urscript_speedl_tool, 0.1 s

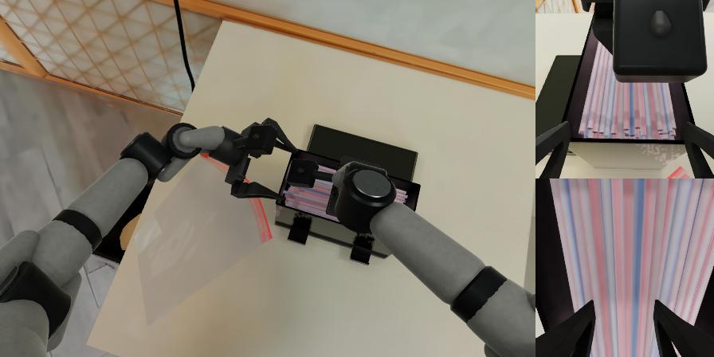R 140 750 220, 0 100 1, 29 -1 96, 45. L 29 720 268, 86 46 -24, -28 2 -96, 89. Camera 889, 0 94 34, 100 0 0

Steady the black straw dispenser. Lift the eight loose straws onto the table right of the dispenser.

speedl(in_tool([0.001, -0.003, -0.115, 0.00, 0.00, 0.00]), a=5) # right
rq_move(139) # right
speedl(in_tool([0.000, 0.000, 0.000, 0.00, 0.00, 0.00]), a=5) # left
rq_move(2) # left
